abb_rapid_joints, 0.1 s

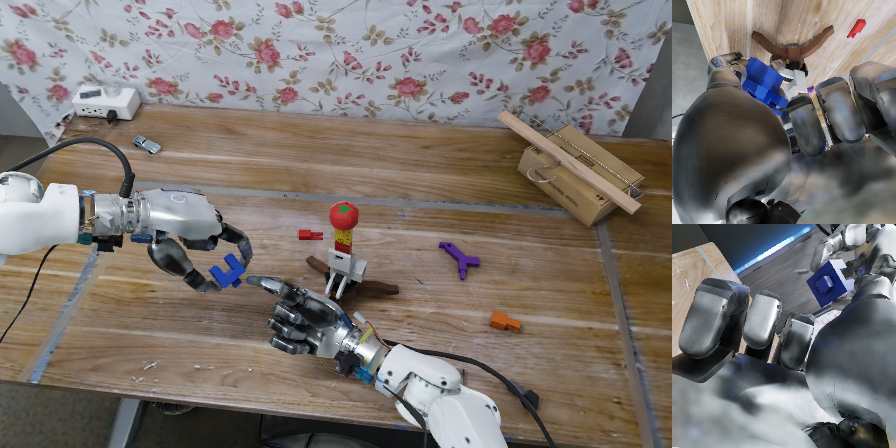R joints -65 -18 -21 -106 52 -29 21, 426 104 202, 24 74 62, -46 -48 75, 57, tips 25 -126 249, 25 -194 248, 29 -143 144, 51 -138 138, 63 -148 117. L joints 45 63 13 -103 9 -40 -43, 433 153 218, -18 -30 -94, 78 -63 5, 37, tips -45 147 230, -45 196 230, -14 157 133, 6 159 130, 23 168 117. Camera 36 -36 891, 60 4 -80, 6 -100 0
T_ROB_R: MoveAbsJ [-65.0,-18.4,-21.2,-106.0,52.1,-28.7,20.7], vmax, fine, tool0;
T_ROB_R: g_MoveTo 56.6;
T_ROB_R: Set_thumb [25.4,-125.8,249.1];
T_ROB_R: Set_index [25.5,-194.4,248.5];
T_ROB_R: Set_middle [28.6,-142.8,144.4];
T_ROB_R: Set_ring [50.8,-138.5,137.7];
T_ROB_R: Set_little [63.1,-148.3,117.0];
T_ROB_L: MoveAbsJ [44.7,63.2,13.0,-103.0,8.7,-40.0,-42.5], vmax, fine, tool0;
T_ROB_L: g_MoveTo 37.5;
T_ROB_L: Set_thumb [-45.0,146.6,230.3];
T_ROB_L: Set_index [-44.6,195.8,230.4];
T_ROB_L: Set_middle [-14.1,157.2,132.9];
T_ROB_L: Set_ring [5.7,159.4,129.9];
T_ROB_L: Set_little [23.5,168.4,117.1];

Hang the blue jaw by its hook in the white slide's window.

T_ROB_R: MoveAbsJ [-65.0,-18.2,-21.4,-105.9,51.9,-28.5,20.7], vmax, fine, tool0;
T_ROB_R: g_MoveTo 59.2;
T_ROB_R: Set_thumb [25.4,-125.9,249.1];
T_ROB_R: Set_index [25.5,-194.3,248.5];
T_ROB_L: g_MoveTo 0.0;
T_ROB_L: Set_middle [-14.1,157.3,132.8];
T_ROB_L: Set_ring [5.7,159.3,130.0];
